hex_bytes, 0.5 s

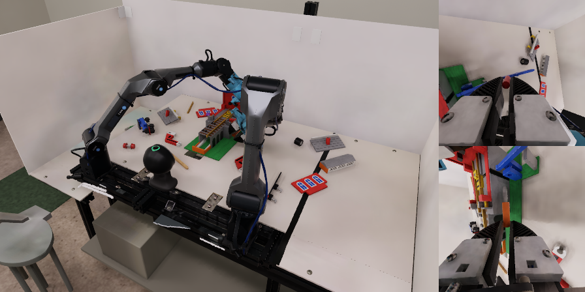R 57 641 999, -45 68 58, 61 71 -35, 13. L 160 588 1066, 66 74 -11, 54 -57 -62, 12. Camera 840, 0 57 82, 100 0 0

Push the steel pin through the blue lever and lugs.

85C868880800800800FFF8017D980780C7F57ECFFF
